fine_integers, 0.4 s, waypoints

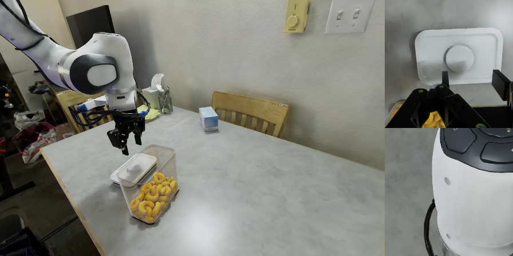R 530 93 118, -2 7 -100, 96 28 1, 60. Camera 295 -442 464, 62 63 -47, 68 -73 -7
52985,9316,11823,-18518,-24645,-776,5966

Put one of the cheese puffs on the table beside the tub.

48912,-125,18621,-18858,-23012,1964,5992
